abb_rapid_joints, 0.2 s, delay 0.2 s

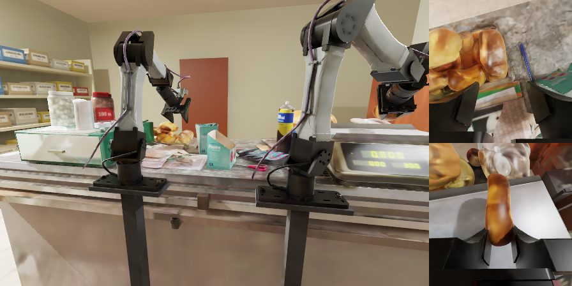R joints -60 93 64 1 -39 -25, 309 -572 185, 89 -28 -36, -26 -96 11, 30. L joints 9 107 85 -25 19 16, 485 256 135, 69 -23 -69, -27 -96 4, 87. Camera -476 -106 243, 96 18 -22, 18 -98 0
T_ROB_R: MoveAbsJ [-59.8,92.7,63.6,1.3,-38.8,-24.8], vmax, fine, tool0;
T_ROB_R: g_MoveTo 30.4;
T_ROB_L: MoveAbsJ [8.8,106.9,85.1,-25.2,19.2,15.7], vmax, fine, tool0;
T_ROB_L: g_MoveTo 86.7;

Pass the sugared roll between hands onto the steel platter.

T_ROB_R: MoveAbsJ [-63.4,100.9,64.7,16.1,-38.2,-27.1], vmax, fine, tool0;
T_ROB_R: g_MoveTo 23.7;
T_ROB_L: MoveAbsJ [11.4,113.3,85.6,-19.1,21.0,9.7], vmax, fine, tool0;
T_ROB_L: g_MoveTo 87.0;
